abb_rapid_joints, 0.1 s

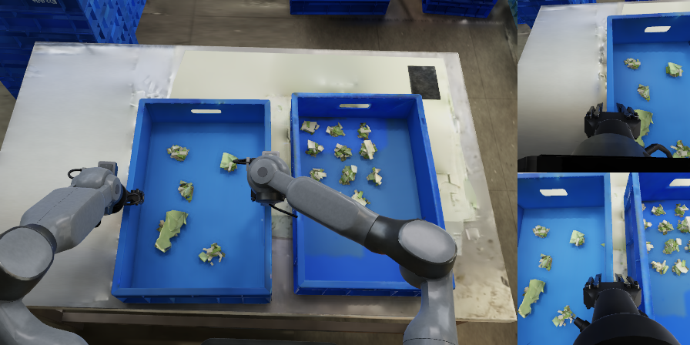R joints 19 80 -65 65 152 -30 70, 601 38 64, 22 2 -97, 3 -100 -1, 44. L joints -56 -50 136 -76 -139 27 -4, 590 421 67, 34 2 -94, 3 -100 -1, 45. Camera 110 47 1243, 44 1 -90, 3 -100 0
T_ROB_R: MoveAbsJ [19.3,79.6,-64.8,64.7,152.4,-29.9,69.8], vmax, fine, tool0;
T_ROB_R: g_MoveTo 44.5;
T_ROB_L: MoveAbsJ [-56.1,-50.3,135.8,-75.7,-138.7,27.1,-4.3], vmax, fine, tool0;
T_ROB_L: g_MoveTo 45.1;

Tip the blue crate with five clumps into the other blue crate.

T_ROB_R: MoveAbsJ [18.5,80.0,-65.3,63.9,151.4,-29.7,69.0], vmax, fine, tool0;
T_ROB_R: g_MoveTo 45.2;
T_ROB_L: MoveAbsJ [-54.7,-50.5,135.6,-75.2,-138.7,26.3,-4.1], vmax, fine, tool0;
T_ROB_L: g_MoveTo 45.2;
